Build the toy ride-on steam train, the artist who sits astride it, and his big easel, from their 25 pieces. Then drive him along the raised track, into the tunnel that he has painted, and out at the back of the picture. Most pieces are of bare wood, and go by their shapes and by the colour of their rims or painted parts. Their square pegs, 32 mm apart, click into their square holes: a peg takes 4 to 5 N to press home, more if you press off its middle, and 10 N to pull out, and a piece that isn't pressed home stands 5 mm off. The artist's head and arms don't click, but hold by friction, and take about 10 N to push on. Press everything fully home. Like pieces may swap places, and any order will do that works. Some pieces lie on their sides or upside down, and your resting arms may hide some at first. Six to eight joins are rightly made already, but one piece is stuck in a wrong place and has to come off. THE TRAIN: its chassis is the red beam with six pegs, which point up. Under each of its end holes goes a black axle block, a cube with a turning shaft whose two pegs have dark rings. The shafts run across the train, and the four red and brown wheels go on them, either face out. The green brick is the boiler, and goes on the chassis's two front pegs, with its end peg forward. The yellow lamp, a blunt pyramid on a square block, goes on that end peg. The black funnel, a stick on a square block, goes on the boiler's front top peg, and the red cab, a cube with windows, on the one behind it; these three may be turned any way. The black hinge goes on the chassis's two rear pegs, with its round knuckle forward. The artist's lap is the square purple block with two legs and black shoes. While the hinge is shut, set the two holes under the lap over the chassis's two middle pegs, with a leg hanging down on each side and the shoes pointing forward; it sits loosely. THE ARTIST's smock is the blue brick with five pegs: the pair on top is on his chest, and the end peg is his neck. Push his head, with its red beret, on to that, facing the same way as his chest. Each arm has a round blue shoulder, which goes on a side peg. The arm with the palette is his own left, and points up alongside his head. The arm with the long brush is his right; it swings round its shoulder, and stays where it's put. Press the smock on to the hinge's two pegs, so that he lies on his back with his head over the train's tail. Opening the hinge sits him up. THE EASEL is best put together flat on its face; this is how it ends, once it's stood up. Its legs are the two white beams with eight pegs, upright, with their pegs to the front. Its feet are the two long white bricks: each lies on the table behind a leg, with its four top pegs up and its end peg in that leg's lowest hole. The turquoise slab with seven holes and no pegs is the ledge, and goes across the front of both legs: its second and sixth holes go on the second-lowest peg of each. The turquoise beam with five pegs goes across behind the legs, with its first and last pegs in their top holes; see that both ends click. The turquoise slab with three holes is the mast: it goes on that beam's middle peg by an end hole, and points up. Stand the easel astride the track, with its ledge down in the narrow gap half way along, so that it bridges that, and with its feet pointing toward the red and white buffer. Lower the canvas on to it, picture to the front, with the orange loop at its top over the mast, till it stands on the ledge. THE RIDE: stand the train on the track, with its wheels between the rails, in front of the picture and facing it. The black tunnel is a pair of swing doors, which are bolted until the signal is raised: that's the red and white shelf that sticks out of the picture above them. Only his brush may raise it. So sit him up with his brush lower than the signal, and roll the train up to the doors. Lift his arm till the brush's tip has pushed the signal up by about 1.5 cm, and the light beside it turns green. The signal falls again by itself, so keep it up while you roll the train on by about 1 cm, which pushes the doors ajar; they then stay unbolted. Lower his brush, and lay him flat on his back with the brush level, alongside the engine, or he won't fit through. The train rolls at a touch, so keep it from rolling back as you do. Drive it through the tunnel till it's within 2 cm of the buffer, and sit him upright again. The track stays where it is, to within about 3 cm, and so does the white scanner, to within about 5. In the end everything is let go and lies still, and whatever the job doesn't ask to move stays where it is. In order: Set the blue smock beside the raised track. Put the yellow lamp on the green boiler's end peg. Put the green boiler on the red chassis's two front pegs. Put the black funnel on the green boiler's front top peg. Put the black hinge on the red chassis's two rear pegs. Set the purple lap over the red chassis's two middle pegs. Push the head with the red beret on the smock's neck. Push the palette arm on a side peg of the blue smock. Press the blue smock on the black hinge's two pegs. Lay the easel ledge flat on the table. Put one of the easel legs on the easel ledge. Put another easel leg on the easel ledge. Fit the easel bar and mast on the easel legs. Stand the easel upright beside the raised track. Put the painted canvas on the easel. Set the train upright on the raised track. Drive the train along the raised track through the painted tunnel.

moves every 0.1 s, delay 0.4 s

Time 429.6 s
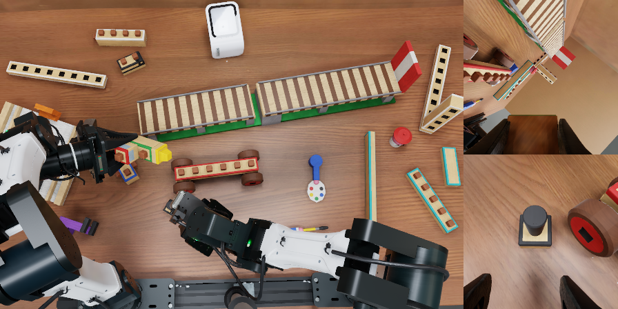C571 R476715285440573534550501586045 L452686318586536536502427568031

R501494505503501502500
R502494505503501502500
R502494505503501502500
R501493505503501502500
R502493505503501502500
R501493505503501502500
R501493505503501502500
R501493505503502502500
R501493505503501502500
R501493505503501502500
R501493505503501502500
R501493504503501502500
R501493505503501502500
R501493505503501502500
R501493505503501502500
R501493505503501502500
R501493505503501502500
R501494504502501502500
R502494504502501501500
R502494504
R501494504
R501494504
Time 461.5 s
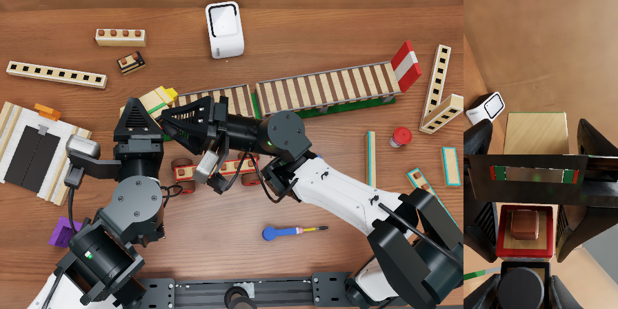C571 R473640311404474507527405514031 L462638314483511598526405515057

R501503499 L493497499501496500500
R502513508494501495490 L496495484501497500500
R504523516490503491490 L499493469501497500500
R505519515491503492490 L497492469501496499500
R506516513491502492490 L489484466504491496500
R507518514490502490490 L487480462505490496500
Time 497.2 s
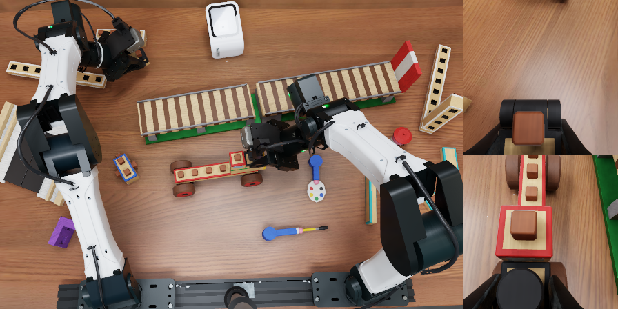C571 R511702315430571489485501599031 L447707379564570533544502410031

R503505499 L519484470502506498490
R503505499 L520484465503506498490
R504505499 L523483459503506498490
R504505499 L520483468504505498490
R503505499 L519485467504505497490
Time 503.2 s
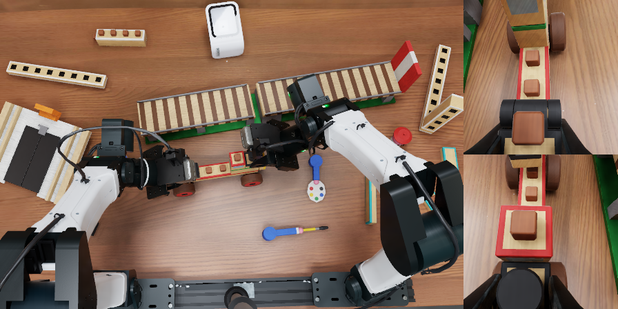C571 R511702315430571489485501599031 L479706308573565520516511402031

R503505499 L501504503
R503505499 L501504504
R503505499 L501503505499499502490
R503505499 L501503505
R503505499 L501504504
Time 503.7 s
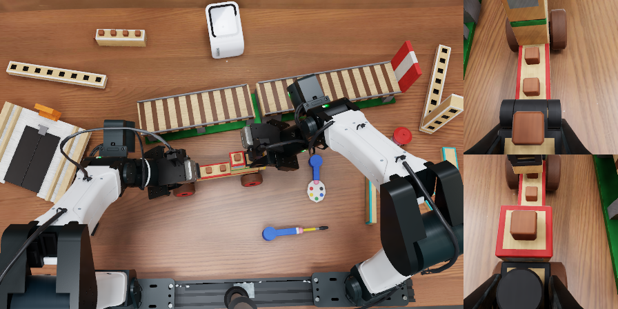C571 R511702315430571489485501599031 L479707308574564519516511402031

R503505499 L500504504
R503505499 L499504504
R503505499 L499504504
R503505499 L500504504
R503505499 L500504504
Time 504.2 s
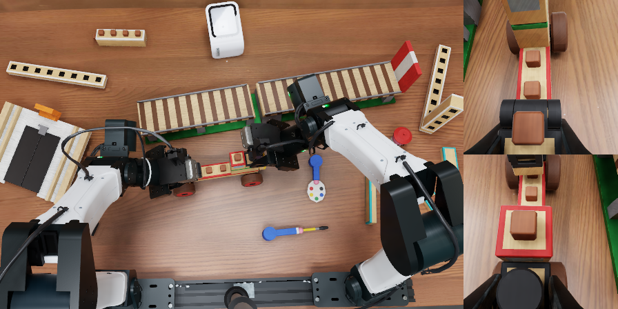C571 R511702315430571489485501599031 L480707309574564519517510402031

R503505499 L499504504
R503505499 L499503506501500503490
R503505499 L498503507501499503490
R503505499 L496503509502499504490
R503505499 L495504510502499505490
R503505499 L493504511502498506490
R503505499 L492504512503498507490
R503505499 L492504512503498507490
R503505499 L492504512503498507490
R503505500 L492503511502498506490
R503505499 L493502511502498506490
R503505499 L493501510503498505490
R503505499 L493500510503498505490
R503505499 L493500510503498505490
R503505499 L493500510503498505490
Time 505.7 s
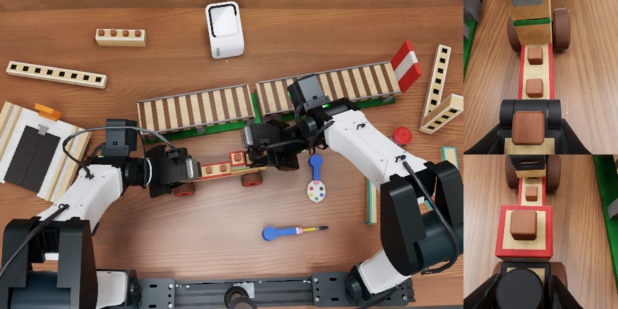C571 R511702315430571489485501599031 L480708309574565520517511402031

R503505499 L493500510503498505490
R503505499 L493500510503498505490
R503505499 L493500510503498505490
R503505499 L494500509503498505490
R503505499 L495499507502499504490
R503505499 L495499507502499503490
R503505499 L493508502498498506490
R503505500 L491516496494498508490
R503505499 L489524491489497511490
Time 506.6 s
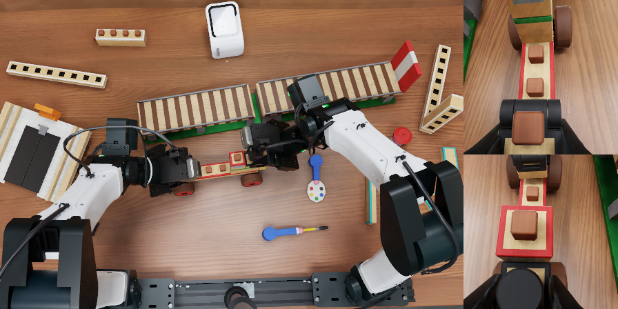C571 R511702315430571489485501599031 L479709310573566520517511402031

R503505499 L486532486486497514490
R503505500 L483537484485496516490
R503505499 L479542481484494519490
R503505499 L475547479483493522490
R503505499 L471552476481492524490
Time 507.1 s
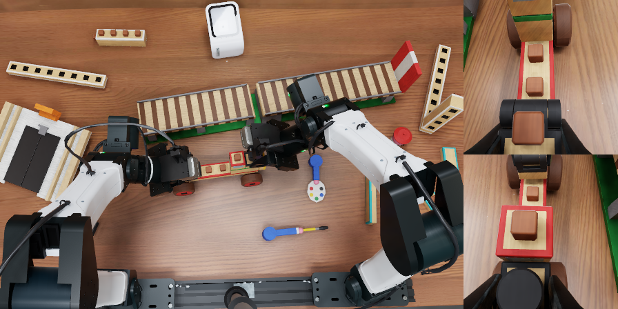C571 R511702315430571489485501599031 L479709310572568517516508402031

R503505499 L469553474480496525490
R503505499 L468553473480500526490
R503505499 L469550473483498525490
R503505499 L469550472488496524490
R503505499 L469549472489496524490
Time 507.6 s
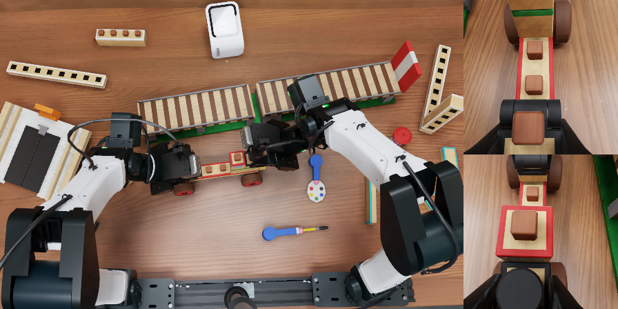C571 R511702315430571489485501599031 L480710310570570514516504401031

R503505499 L469551471487496524490
R503505499 L475541477489497519490
R503505499 L481532483492497515490
R503505499 L487524486494498510490
R503505499 L493516491497498506490
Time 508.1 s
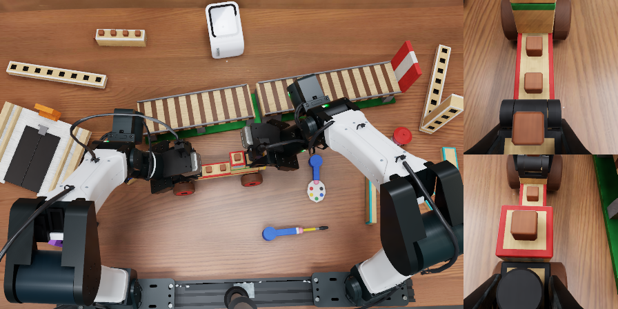C571 R511702315430571489485501599031 L480711310570571511515500401031

R503505499 L498506495499499502490
R503505499 L503495499502500497490
R503505499 L502496499502500497490
R503505499 L502496499
R503505499 L502497499
R503505499 L502497499
R503505499 L502497499
R503505499 L502497499
R503505499 L502497499
R503505499 L502497499
R503505499499501498514 L502497499
R503505499499501498514 L502497499
R503505499499501498513 L502497499
R499496499 L502497496
R496490499501499505500 L502498496
R495490499501499505500 L502498496
R495490499501499505500 L502498496
R495490499501499505500 L502498496
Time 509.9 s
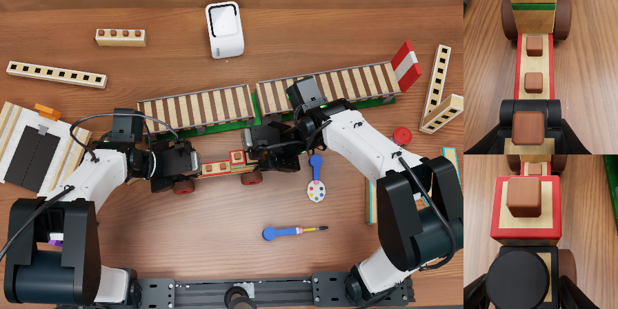C571 R513706315435575489487503599044 L480711311570571513516502401031

R495490499501499505500 L502498496
R495490499501499505500 L502498496
R495490499501499505500 L502498497
R496491499501499505500 L502498497
R497492499502499504500 L502498497
R499493500 L502498497
R499493501 L502498497
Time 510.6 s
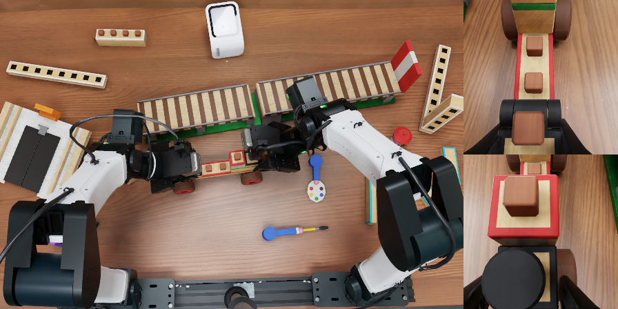C571 R513705315434575488487504599044 L480710311570571513516503401031

R499493501 L502498497
R500493501 L502498498
R500494501 L502498498
R500494502 L502498499
R500494502 L502498498
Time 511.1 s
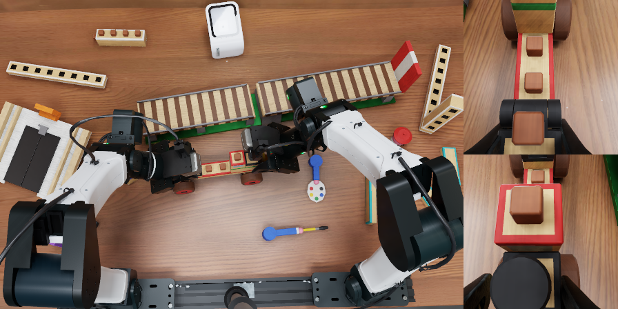C571 R512705314433573487486505599044 L480710311570571513516503401031

R500494502 L502498499
R500494502 L502498498
R500494502 L502498498
R499495502 L502498498
R499497501 L502498499
L502498499
L502498499
L502498499
L502498499
L502498499
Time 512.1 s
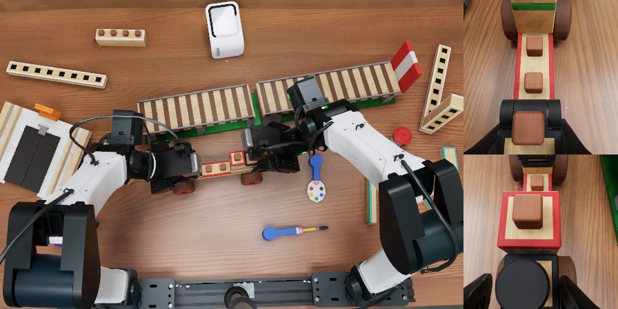C571 R512703314432573488486503599044 L480710310570570513516503401031

L501498499
L501498499
L501498500
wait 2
R509490501
R517480502
R522471506500500500500
R522466512503499500500 L499500503
R526474521505503501500 L498486503
R530484528507508501500 L498471502
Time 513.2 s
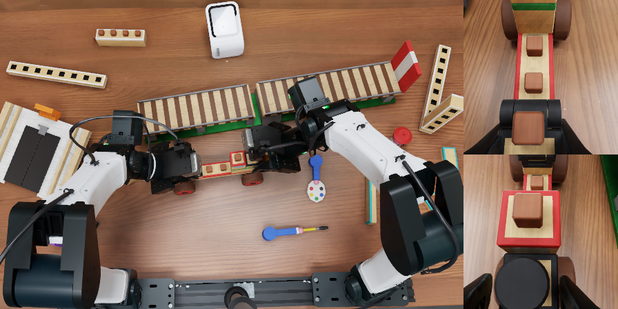C571 R515702312433573487486505599044 L480710309571569512515501401031

R522491522505507501500 L499472506502499502490
R520493518503507500500 L491465516507498502490
R521493518502508500500 L482463514505498502490
R523493519502509500500 L479464512505498502490
R515493514502506500500 L481463525509500502490
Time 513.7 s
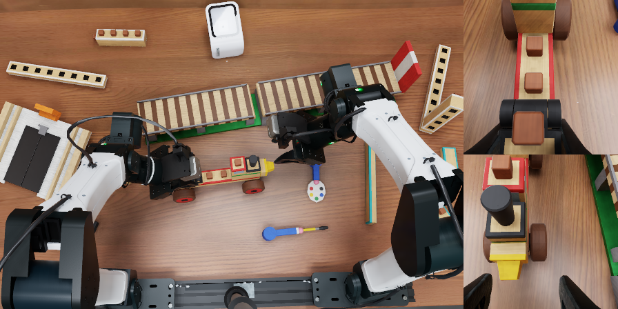C571 R526695318432573493494504600044 L480706306572569509515497401031

R506493509 L483463533509501502490
R501493507 L484465538508502502490
R501493507 L485472541505501501490
R501493507 L485477541504501501490
R501493507 L486478541503501501490
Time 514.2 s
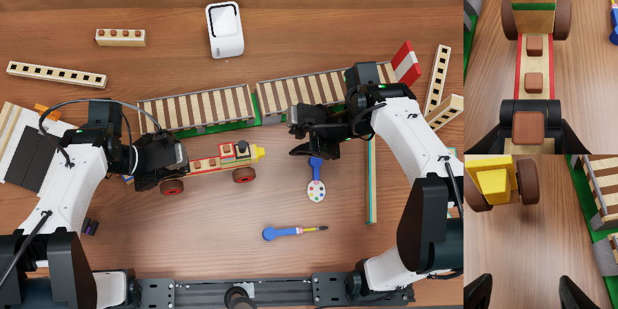C571 R533695322431573499502504600044 L473693310570570512519497402031

R501493507 L485480543504501501490
R501493507 L484483545504501501490
R501494505 L484486544503501501490
R501497503 L483493544
L483499542503502501490
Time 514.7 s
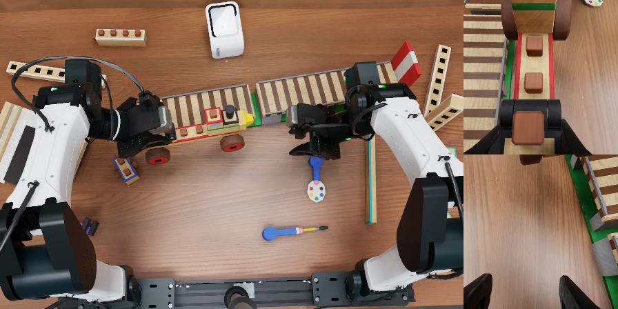C571 R533695322431573499502503600044 L467683325570570514520499402031

L484504538
L489504528
L494508517
L498511510
L499514507
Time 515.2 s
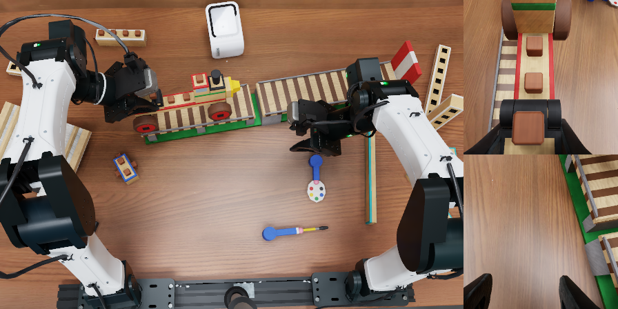C571 R533693323431573500503502600044 L459681341569571514521499402031

L499517505
L500519501
L500520501
L500519502
L500519501
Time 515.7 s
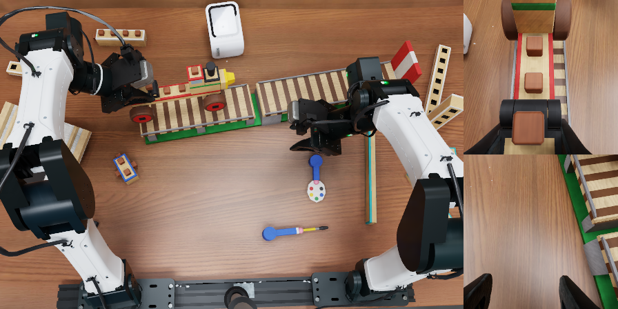C571 R533693323431573501503502600044 L458683345569571516520502402031

L500518501
L500515501
L500512501
L500511501
L500511501
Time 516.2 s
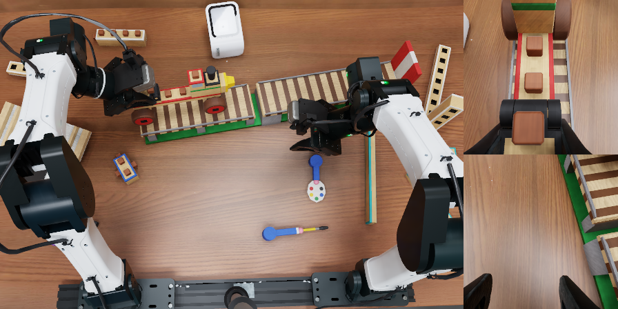C571 R533693324431573501503502600044 L458687345569571515520502402031

L500510501
L500510501
L500510501
L500510501
L500510501
L500509500
L500505500
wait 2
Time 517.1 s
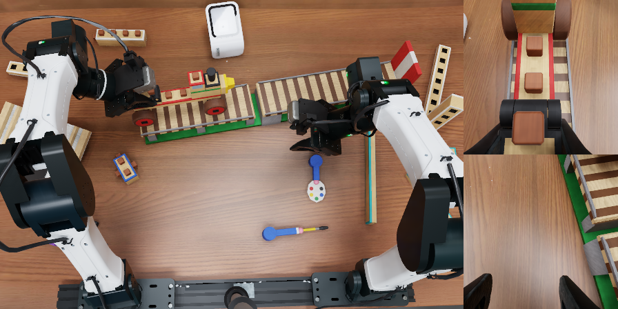C571 R533693324431573501503502600044 L458689345569571515519501402031

hold
L500504501
L500507501
L500510500499499500490
L500511498
L500511498
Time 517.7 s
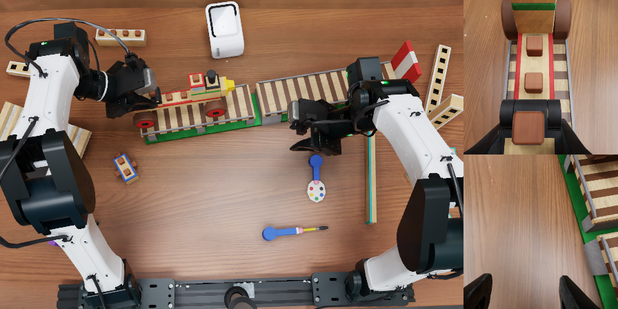C571 R533693324431573501503502600044 L458690345569571514519501402031

L500510499
L500508499
L500505499
L500504499
L500504499
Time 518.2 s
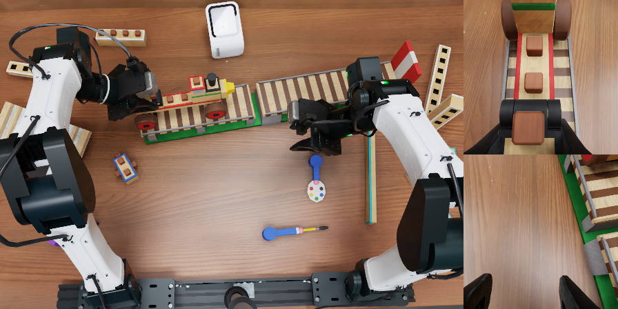C571 R533693324431573501503502600044 L458694345569571515519501402031

L500504499
L500504499
L499504499
L499502499
L499502499
L499502499
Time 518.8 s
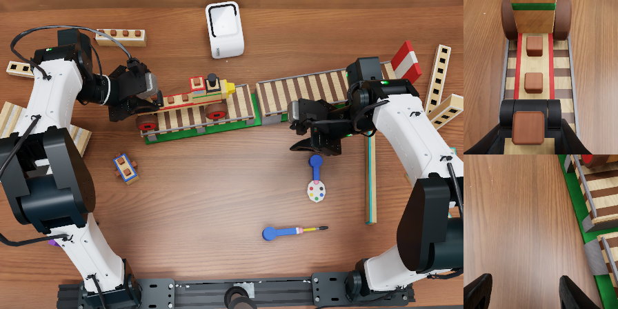C571 R533693324431573500503502600044 L458695345570570515520501402031

L499502499
L499502499
L499502499
L499502499
L499502499
L499502499
L499502499
L499502500
L499502500
L499502500
L499502500
L499502500
L499502500
L499502500
L499502500
L499502500
L499502500499500501527
L499502500499500501527
L499501500500500501522
L500498501
L501496501
L502496501
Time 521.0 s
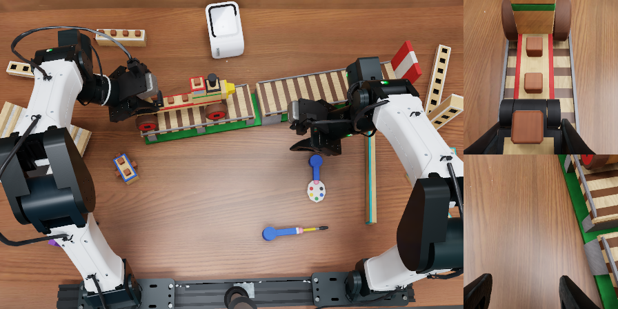C571 R533693324431573500503502600044 L458696345569571514520500402057

L502496501
L502496500
L502495500
L502495500
L502495500
L502496501
L502495501
L502495501
L502495501
L502495501
L502495501
L502496501
L502496501
L502496500
L502496500
L502496500
L502496500
L502496500
L502496500
L502496500
L501496500
L501496500
L501497500
L501497500
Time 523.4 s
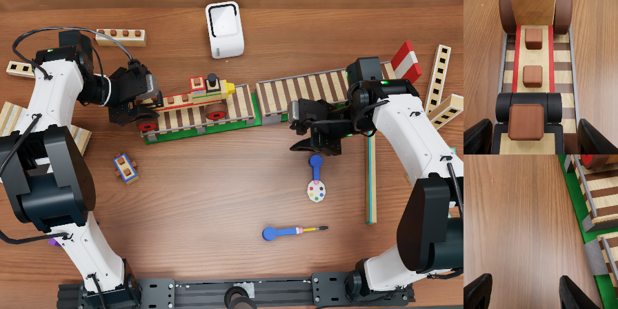C571 R533693324431573500503502600044 L458696345569571514520500402057

L500497500
L488484497
L477471495
L466458499504500500500
L460452505509501501500
L465469502504496502500
L471489499498491503500
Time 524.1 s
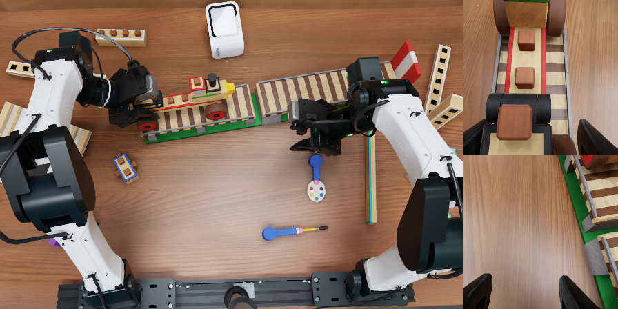C571 R533693324431573500503502600044 L456694341570571510520493402057

L475502493490486504500
L475504488485482505500
L474506483482480505500
L473504481482479506500
L474501480483479506500
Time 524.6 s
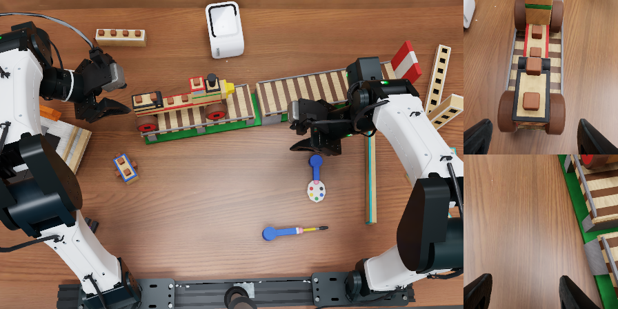C571 R533693324431573500503502600044 L444683341569571516528493404057

L474500480483479506500
L475501479483478506532
L475502478483478506532
L476502477483478506515
L476502478483478507500
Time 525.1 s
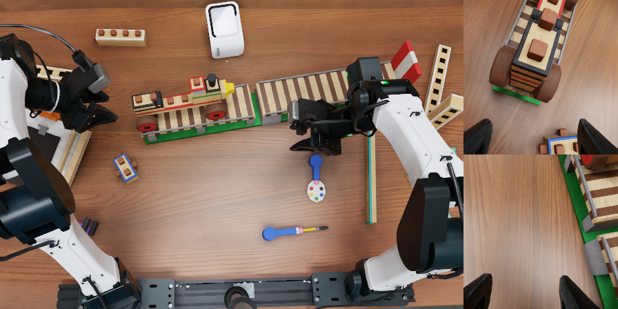C571 R533693324431573500503502600044 L435686335563576516551474418057

L476502477483477507500
L476502477484477507500
L476502476484477507500
L477502477484477507500
L478503476484477507500
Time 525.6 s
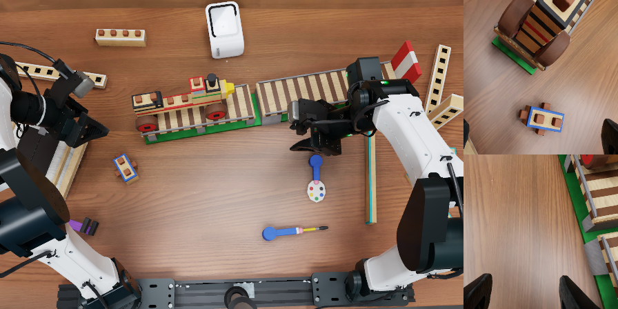C571 R533693324431573500503502600044 L428688328557581515571460442088

L478503476485477507500
L478503475485477507500
L478502475485476507500
L479502475485476507500
L480502474485476507500
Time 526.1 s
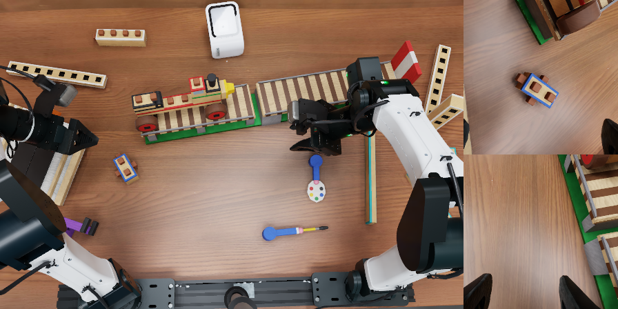C571 R533693324431573500503502600044 L422690320550586512585454474088

L480503474485476507500
L480503474485476507500
L481503473485476508500
L482502473485477508500
L482502472486476508500
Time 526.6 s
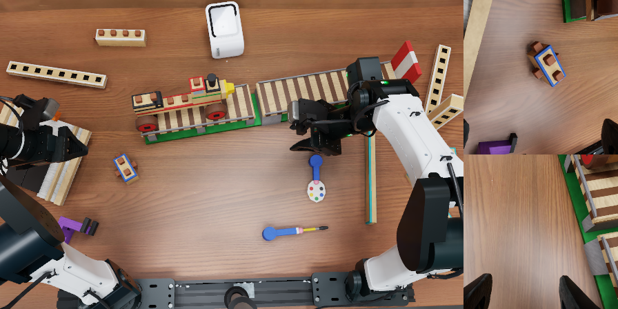C571 R533693324431573500503502600044 L416691311545589510589454509088

L482502472486476508500
L483503471485476508500
L483503472485476509500
L484503471485476509500
L484503471486476509500
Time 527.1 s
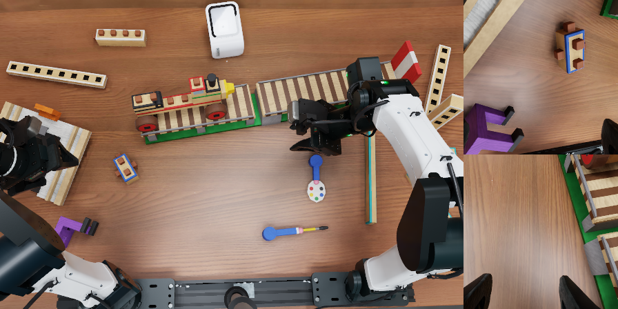C571 R533693324431573500503502600044 L412693302540592506582462542088

L484502471486476509500
L485502471485475509500
L486502470485475509500
L487503469485475509500
L487502469485476510500
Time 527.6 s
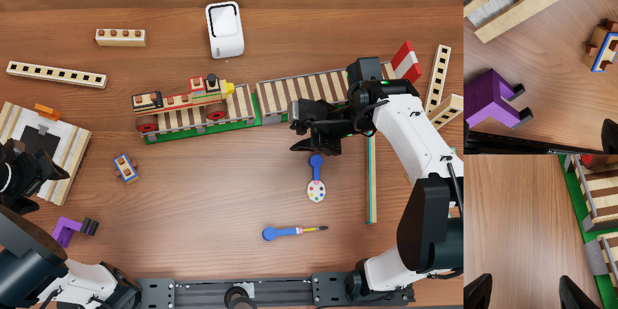C571 R533693324431573500503502600044 L409695292535594501567474570088

L488502469485476510500
L489501477489483509500
L491506483492489508500
L494510488494494506500
L496511488495496505500
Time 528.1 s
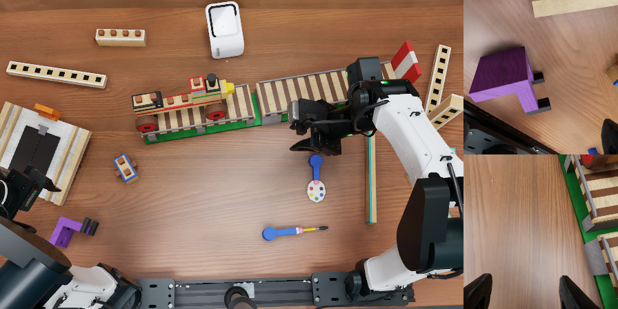C571 R533693324431573500503502600044 L407696283531595496543490590088

L496509489496497505500
L495508490496498505500
L495507491496498505500
L494507491496499505500
L494507491496499505500
